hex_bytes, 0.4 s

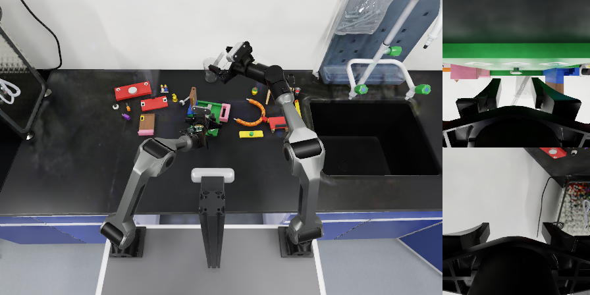R 12 673 746, -76 21 62, -59 18 -79, 81. L -50 999 744, 16 43 89, -98 0 18, 44. Camera 1038, 2 87 50, 100 -2 0

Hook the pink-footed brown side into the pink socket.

8008008008008008000D27F18437D480E8437E3072
